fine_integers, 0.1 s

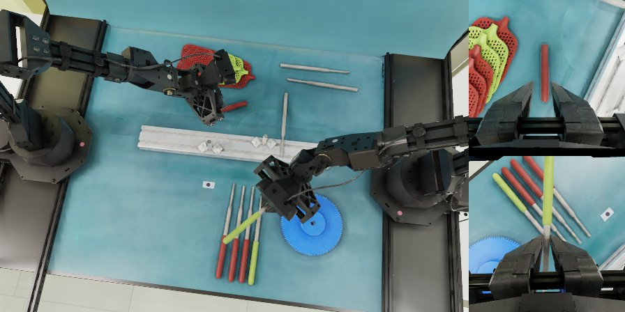R -110 -100 104, -40 41 -82, 65 75 6, 8. L 159 39 54, 23 -51 -83, -91 -42 1, 21. Camera -239 -27 897, 29 2 -96, 11 -99 1
-11005,-9951,10395,-8745,-24130,-3536,826,15938,3896,5436,23047,-14706,6939,2050

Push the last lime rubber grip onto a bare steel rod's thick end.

-12706,-10436,9318,-6635,-24624,-2740,0,15435,4188,5153,23012,-14836,6814,1975
